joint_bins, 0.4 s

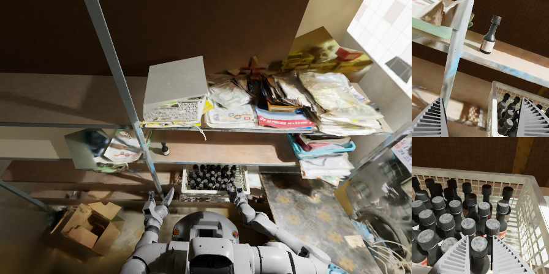R joints -76 -60 -39 -127 61 -16 -40, 500 -163 -192, 79 16 -59, 20 -98 0, 34. L joints 141 -17 -10 -167 -17 31 -11, 356 261 5, 93 0 -37, 12 -95 30, 118. Camera -80 31 1075, 62 -1 -79, 2 -100 3

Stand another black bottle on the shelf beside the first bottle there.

129 129 128 128 128 127 127 35 128 128 128 128 128 128 128 253
